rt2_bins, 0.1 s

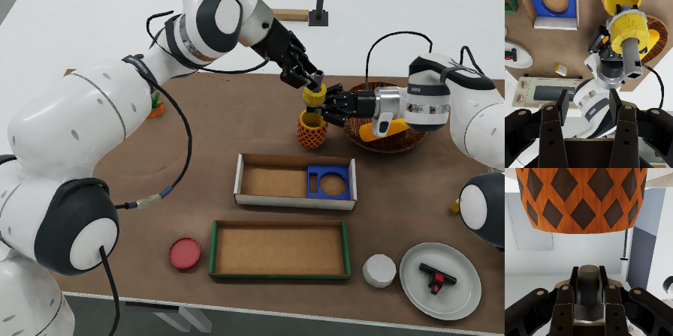R 679 -29 166, -5 100 0, -100 -5 0, 26. L 620 -21 328, 0 -66 -75, 100 4 -3, 49. Camera -4 16 949, 52 10 -85, 10 -99 -6

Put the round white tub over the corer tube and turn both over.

0 128 128 128 128 128 128 255 119 123 122 127 129 125 70
